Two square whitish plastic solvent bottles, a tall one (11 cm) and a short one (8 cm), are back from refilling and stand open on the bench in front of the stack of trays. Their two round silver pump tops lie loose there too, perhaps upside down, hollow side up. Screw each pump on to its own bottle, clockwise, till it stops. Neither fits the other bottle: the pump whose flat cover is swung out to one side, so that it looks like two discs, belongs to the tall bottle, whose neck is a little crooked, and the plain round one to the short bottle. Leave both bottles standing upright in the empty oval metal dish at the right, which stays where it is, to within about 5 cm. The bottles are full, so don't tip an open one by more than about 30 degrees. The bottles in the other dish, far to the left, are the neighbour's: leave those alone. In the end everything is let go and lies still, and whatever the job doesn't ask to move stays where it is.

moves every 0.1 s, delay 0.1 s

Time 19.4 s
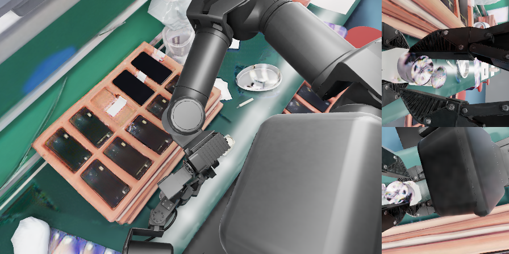C570 R505680281500600505436496577042e526590346 L509692289555537575581498442043e475638160

R500506501500499500488
R501507501501500500488e498498499 L502499500
R500506502501503500490e499497500 L502498500
R501504503501506500490 L502496502
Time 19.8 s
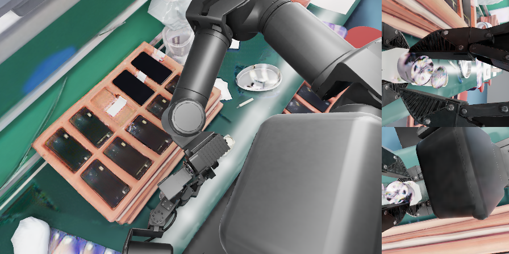C570 R504682280500600505437496577042e527590346 L508694288554538575581498442043e475638160

R501503503500522500490 L503495502
R501503503500536501490 L502495502
R502503503500541500490 L503496502
R503503502500541500490e520506511 L504495502
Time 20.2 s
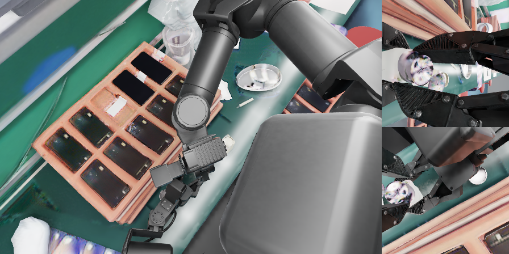C570 R504682281501600504477496597042e532592349 L508694288554538575581498442043e475638160

R503502502500541500490e518504509 L504495502
R504500502500541500490 L504495502
R504500501499541500490 L504495502
R504500500499541500490 L504496501
